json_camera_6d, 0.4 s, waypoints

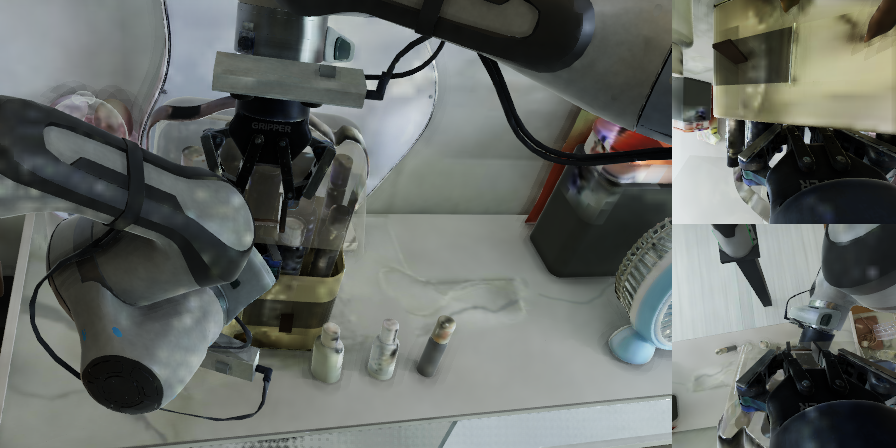R -80 -5 717, -14 93 33, -98 -9 -16, 41. L -116 9 869, 17 -36 92, -97 -24 9, 29. Camera 751, 19 -73 -66
{"right": {"position": [-0.080, -0.005, 0.717], "rotation": [0.125, 0.346, -0.930, -0.983, -0.087, -0.164], "gripper": 0.041}, "left": {"position": [-0.116, 0.009, 0.869], "rotation": [-0.189, 0.900, 0.392, -0.966, -0.242, 0.089], "gripper": 0.029}}

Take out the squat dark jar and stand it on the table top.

{"right": {"position": [-0.081, -0.008, 0.719], "rotation": [0.132, 0.355, -0.925, -0.980, -0.096, -0.176], "gripper": 0.001}, "left": {"position": [-0.117, 0.011, 0.864], "rotation": [-0.183, 0.902, 0.390, -0.967, -0.236, 0.093], "gripper": 0.000}}
